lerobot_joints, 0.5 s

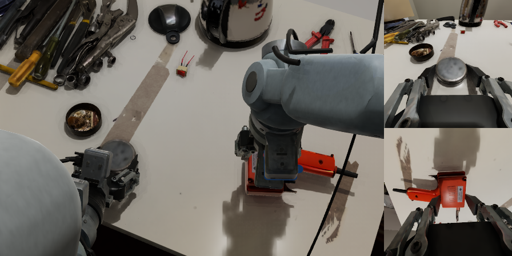R joints 56 70 -118 96 -22 23 -27, 532 -125 66, 25 5 -97, -23 97 -1, 58. L joints 66 -63 8 -111 -36 19 -48, 506 133 10, 90 4 -44, 4 -100 0, 69. Camera -17 -152 952, 54 15 -83, 27 -96 0
{"right_j1.pos": 56.4, "right_j2.pos": 70.4, "right_j3.pos": -118.0, "right_j4.pos": 95.8, "right_j5.pos": -21.5, "right_j6.pos": 22.6, "right_j7.pos": -27.3, "right_grip.pos": 57, "left_j1.pos": 66.2, "left_j2.pos": -63.2, "left_j3.pos": 7.5, "left_j4.pos": -110.6, "left_j5.pos": -36.2, "left_j6.pos": 18.5, "left_j7.pos": -47.8, "left_grip.pos": 68}

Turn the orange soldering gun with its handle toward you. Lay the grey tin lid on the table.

{"right_j1.pos": 54.4, "right_j2.pos": 69.1, "right_j3.pos": -113.7, "right_j4.pos": 92.8, "right_j5.pos": -2.3, "right_j6.pos": 14.6, "right_j7.pos": -39.2, "right_grip.pos": 40, "left_j1.pos": 66.3, "left_j2.pos": -63.2, "left_j3.pos": 7.5, "left_j4.pos": -110.6, "left_j5.pos": -36.2, "left_j6.pos": 18.5, "left_j7.pos": -47.8, "left_grip.pos": 57}
